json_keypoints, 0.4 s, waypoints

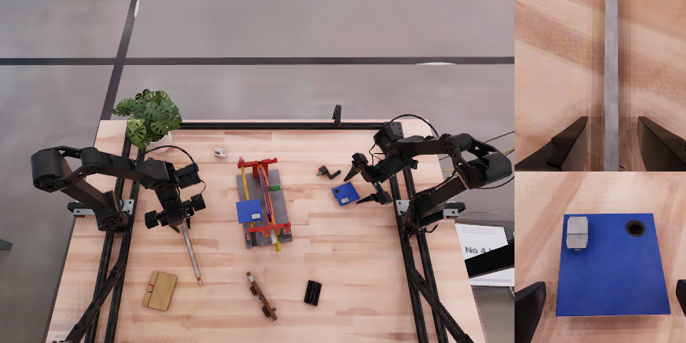R 111 -289 26, -27 65 -71, 92 38 0, 79. L -10 255 14, -46 -19 -87, -37 93 0, 29. Camera -303 8 1029, 43 1 -90, 1 -100 -1
{"right": {"points": [143.2, -366.7, 110.9, 64.8, -307.8, 25.8, 156.5, -269.6, 25.7]}, "left": {"points": [45.2, 277.5, 118.0, -18.9, 278.1, 13.6, -0.4, 232.4, 13.6]}}

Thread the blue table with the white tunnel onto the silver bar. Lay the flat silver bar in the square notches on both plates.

{"right": {"points": [143.4, -366.5, 110.8, 84.0, -299.7, 25.6, 137.7, -277.3, 25.6]}, "left": {"points": [45.2, 277.5, 116.8, -13.4, 264.5, 12.4, -5.9, 246.0, 12.4]}}
